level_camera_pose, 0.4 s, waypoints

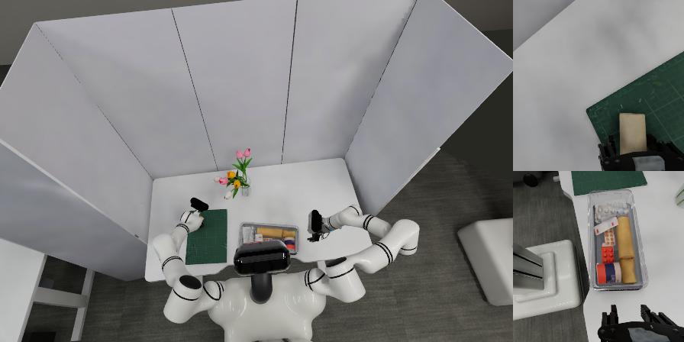R 229 1300 397, -34 94 5, 12 -1 99, 41. L -369 1434 509, -15 94 29, 88 26 -39, 53. Camera 1469, -2 86 50, 100 2 0
R557825349466594505512499599041 L408858377485594529588526461053

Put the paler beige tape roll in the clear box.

R557825349467594505512499599040 L409860378486594530588525460030
